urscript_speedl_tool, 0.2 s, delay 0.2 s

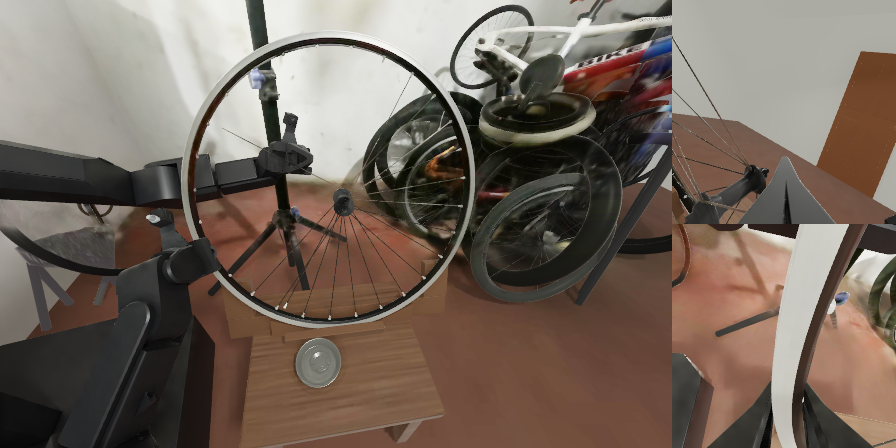R -269 388 345, -7 57 82, 92 -28 28, 21. L -52 226 473, 63 -36 -69, -78 -35 -53, 0. Camera 588, 1 65 76, 100 -2 0

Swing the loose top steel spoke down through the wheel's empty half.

speedl(in_tool([0.000, 0.000, 0.000, 0.00, 0.00, 0.00]), a=5) # right
rq_move(243) # right
speedl(in_tool([-0.105, 0.048, -0.025, -0.06, -0.06, 0.00]), a=5) # left
rq_move(255) # left
